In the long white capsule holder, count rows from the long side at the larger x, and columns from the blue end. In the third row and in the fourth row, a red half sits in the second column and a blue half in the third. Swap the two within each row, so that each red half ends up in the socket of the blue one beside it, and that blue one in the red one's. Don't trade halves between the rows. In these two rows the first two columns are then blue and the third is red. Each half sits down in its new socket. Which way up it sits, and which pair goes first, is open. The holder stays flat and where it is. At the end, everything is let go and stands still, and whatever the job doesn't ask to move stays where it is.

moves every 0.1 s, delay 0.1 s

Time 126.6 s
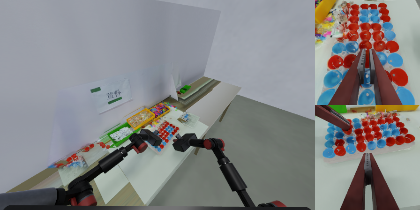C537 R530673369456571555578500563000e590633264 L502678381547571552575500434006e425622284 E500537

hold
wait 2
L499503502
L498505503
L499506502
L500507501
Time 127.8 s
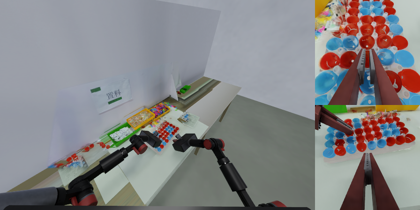C537 R530673369456571555578500563000e590633264 L502682381547571552575499434006e426621284 E500537

L500501500500501500494
hold
hold
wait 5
L500497500
L500493500
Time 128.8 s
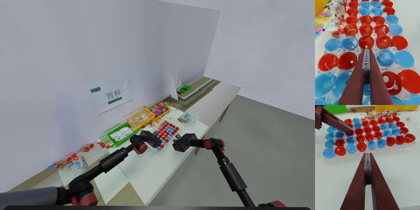C537 R530673369456571555578500563000e590633264 L502682381547571552575499433000e426621285 E500537

L500490500
L500489500
L505487497
L509485493
L513495491
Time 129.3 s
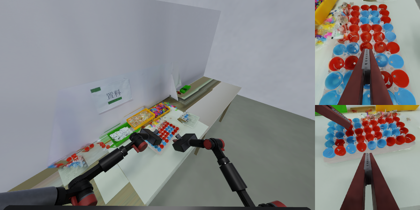C537 R530673369456571555578500563000e590633264 L504675381547571552574500433000e426621284 E500537

L516505488
L510509492
L504508497
L501505499
hold
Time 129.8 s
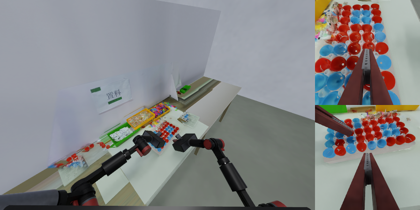C537 R530673369456571555578500563000e590633264 L508678377547571552574500433000e429622282 E500537

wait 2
L500502499
L500504498
L499508498
L499510499
L500509500
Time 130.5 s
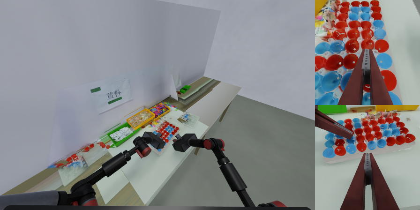C537 R530673369456571555578500563000e590633264 L508680377547571552574500433000e429622282 E500537

L500508500
L500506500500500500514
L500505500500500500505
L500503500
hold
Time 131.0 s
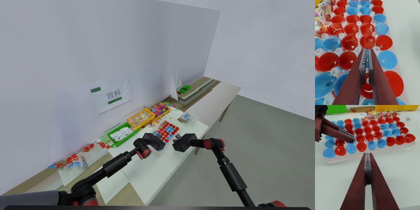C537 R530673369456571554578500563000e590633264 L508683377547571552574500433001e429622282 E500537

L500501500500500500507
L500502500500500500507
L500501500500500500508
L500501499500500500507
L500495500500500500506
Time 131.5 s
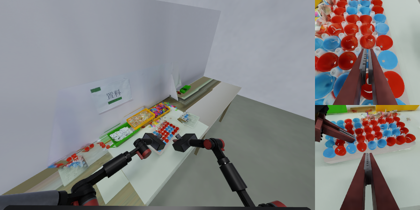C537 R530673369456571554578500563000e590633264 L508683377548571552574500433004e429622282 E500537

L500490500500500500505
L500485500500500500505
L500482500500500500505
R492500501 L494482499500500500505
R483500500 L488484497500500500505
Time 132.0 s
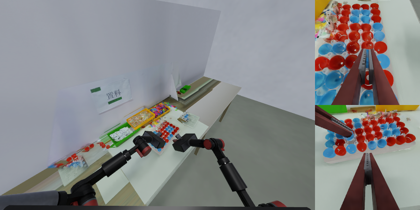C537 R529673369456571554578501563000e588633264 L508675377547571552574499433004e427623281 E500537

R475500500 L474492495500500500505
R470499501 L463498493500500500505
R462498501 L453501490500500500505
R456499500 L449501489500500500505
R459500500 L454502490500500501505
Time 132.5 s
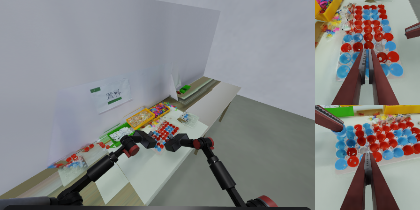C537 R514674369456571554578501563000e580632266 L491673373548571552574499433004e415628277 E500537

R465500501 L462501492500500501505
R478507501 L471501494500500500505
R488513500 L477501495
R495512500 L488501498
R498508500 L497501500500500500505
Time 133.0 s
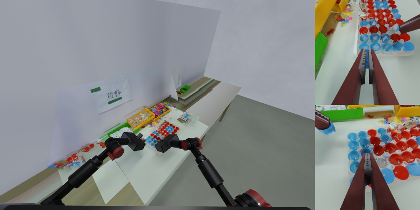C537 R501678369456571554578501562000e571629268 L473673370547571552574500433004e401631272 E500537

R499504500
hold
hold
hold
R501502500
R501504501
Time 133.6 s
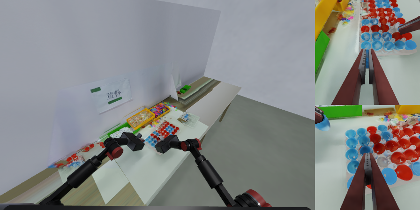C537 R501679370456571555578501563000e571629268 L473673370547571552574500433004e401631272 E500537

R500507501
R500508500
R500508500
R501508500
R500506500500500500514
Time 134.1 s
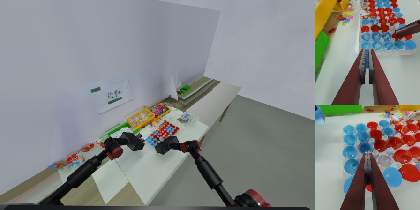C537 R501682370455571554578501563000e571629268 L473673370547571552574500433004e401631272 E500537

R500504500500500500505
R500503500
hold
R500501500500500500507
R501501500500500500507
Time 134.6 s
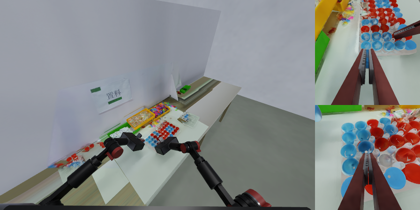C537 R501683370455571555578501563002e571629268 L473673370547571552574500433004e401631272 E500537

R500501500500500500506
R500501500500500500505
R500495500500500500505
R500490500
R500485500
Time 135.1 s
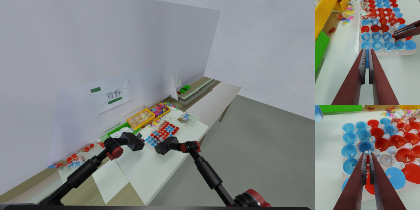C537 R500682370455571554578501563004e571629269 L473673370547571552574500433004e401631272 E500537

R500482500
R504483506
R508484511
R512494516
R513505518
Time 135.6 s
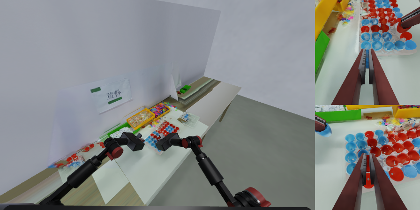C537 R503674373455571554578501563005e572628271 L473673370547571552574500433004e401631272 E500537

R509509512
R503509505
R501505501
hold
hold
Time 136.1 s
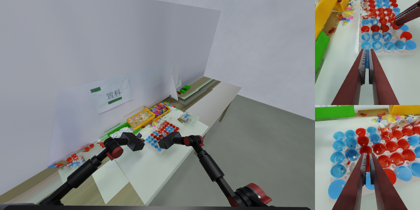C537 R506678376456571554578501563005e574627274 L473673370547571552574500433004e401631272 E500537

hold
hold
R501502502
R501504503
R501506502
R500507500
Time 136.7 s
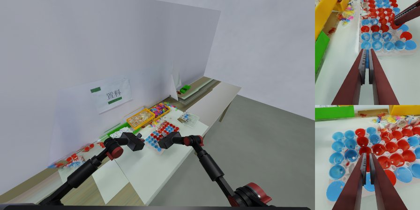C537 R506679377455571554578501563005e574627274 L473673370547571552574500433004e401631272 E500537

R500507500
R500506500
R500505500
R500504500
R500502500500500500494
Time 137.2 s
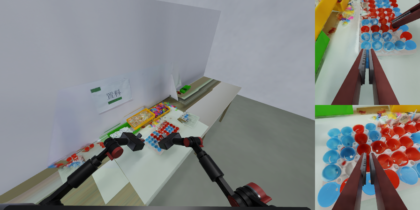C537 R506682377456571554578501563005e574627274 L473673370547571552574500433004e401631272 E500537

R500501500500500500494
hold
hold
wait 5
R500496500
R500492500
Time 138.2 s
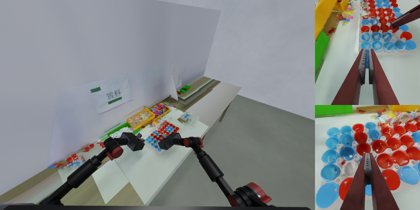C537 R506682377455571554578501563000e574627274 L473673370547571552574500433004e402631272 E500537

R500490500 L508500500
R500488500 L516500500
R507487498 L525499500
R515487495 L530499500
R528491491500500500540 L538499500
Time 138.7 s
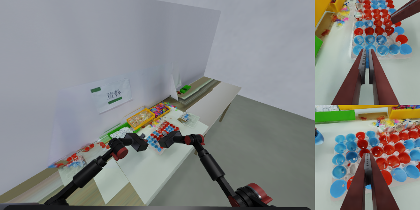C537 R508674376455571555577500563000e576628272 L483673370547571552574499433004e409631273 E500537

R537495488500500500540 L544499500
R538498488500501500540 L541499500
R536498488499501500540 L535499500
R529498490499500500538 L523505500
R522498493500500500526 L515511501
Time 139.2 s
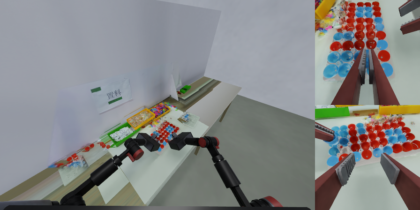C537 R527672371456571554578501563056e586632266 L502674369548571552574499433004e421628274 E500537

R511500496500500500514 L507511501
R503501499 L502508500
L500503500
hold
hold
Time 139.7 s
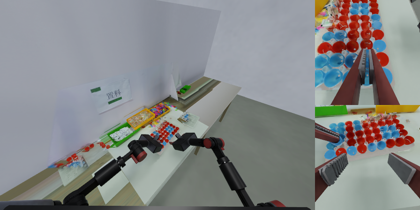C537 R529672370456571555578501563070e589633264 L503678370547571552574500433004e424628275 E500537

hold
L500502501
L501504501
L501506501
L500507501
L500508500
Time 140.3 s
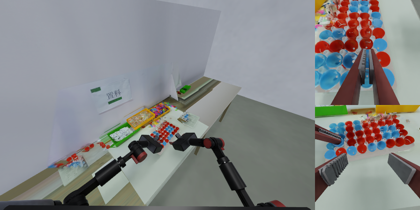C537 R529672370456571555578501563070e589633264 L503680370547571552574499433004e424628275 E500537

L500507500
L500505500
L500504500
L500502500500500500495
L500500500500500500495
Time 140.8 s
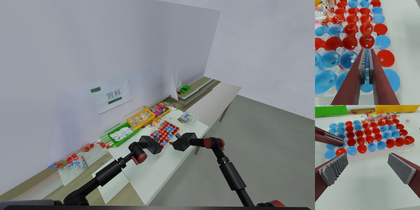C537 R529672370456571555578501563070e589633264 L503682370547571552574500433002e424628275 E500537

hold
hold
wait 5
L500497500
L500493500
L500490500
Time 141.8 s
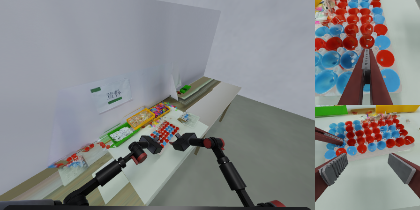C537 R529672370456571555578501563070e589633264 L503682370547571552574500433000e424628275 E500537

L500488500
L497485496500500500540
L493484492500500500540
L486483484500500500540
L480483477499500500540
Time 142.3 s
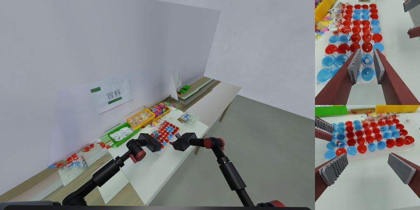C537 R529672370456571555578501563070e589633264 L500672367548571553575499433032e422629272 E500537

L479485476499500501538
L480487478500500501526
L485489482500500500514
L488493486
L494496493
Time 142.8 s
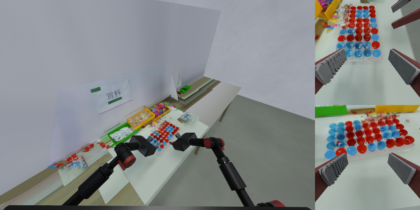C537 R529672370456571555578501563070e589633264 L492665357548571552575499433070e415633265 E500537

L498500498
hold
hold
hold
hold
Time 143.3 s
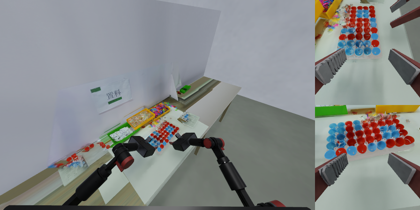C537 R529672370456571555578501563070e589633264 L491664356548571552575499433070e414634264 E500537

hold
hold
hold
hold
hold
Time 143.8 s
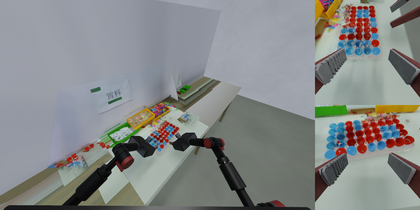C537 R529672370456571555578501563070e589633264 L491664356547571552575499433070e414634264 E500537

hold
hold
hold
hold
hold
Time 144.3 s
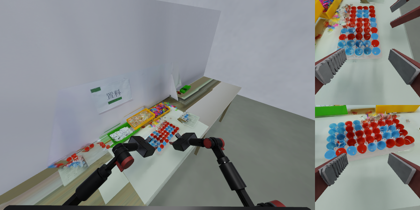C537 R529672370456571555578501563070e589633264 L491664356547571552575499433070e414634264 E500537

done
